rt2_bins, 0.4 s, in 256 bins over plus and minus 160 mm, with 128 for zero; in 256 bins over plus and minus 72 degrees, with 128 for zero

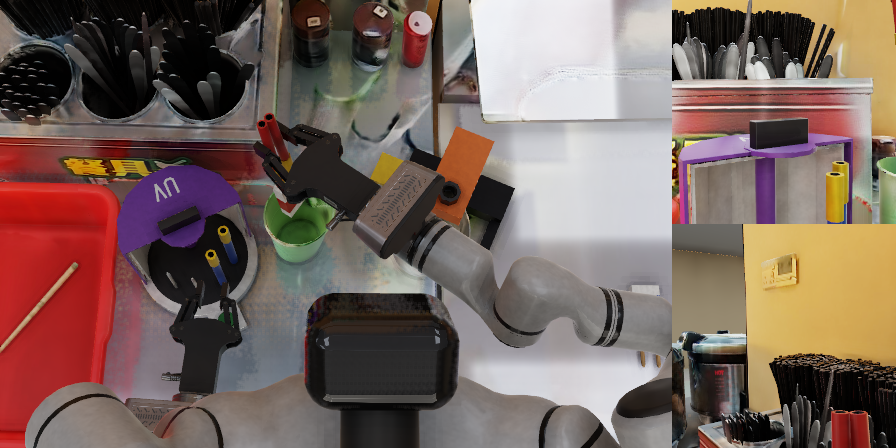R 348 104 313, 62 77 -15, 78 -62 -1, 25. L 231 196 103, 99 -9 -12, -9 -100 0, 25. Camera -62 38 1220, 33 0 -95, -1 -100 0

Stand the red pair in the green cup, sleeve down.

0 129 129 91 128 129 128 163 128 128 128 128 128 128 153
